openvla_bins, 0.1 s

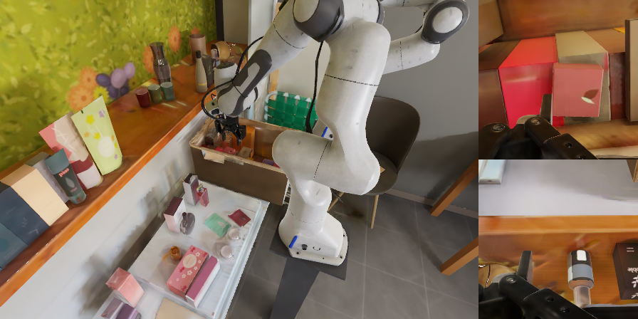R 143 -558 1104, -46 49 74, -40 63 -66, 88. L -35 -80 1080, 5 73 68, 88 30 -38, 72. Camera 932, 0 -73 -68

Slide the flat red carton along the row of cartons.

128 128 128 128 128 128 255 128 130 130 128 128 128 208
